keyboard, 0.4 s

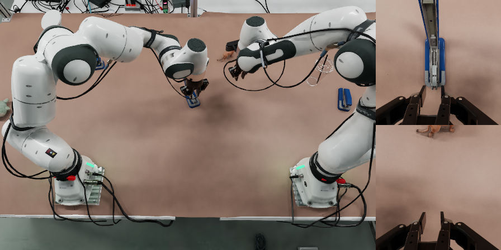R 252 1046 742, 1 100 -1, 95 0 31, 32. L 23 1057 645, 0 100 -1, 93 0 35, 32. Camera 1137, -1 91 42, 100 1 0

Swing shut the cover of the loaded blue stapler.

L> x1
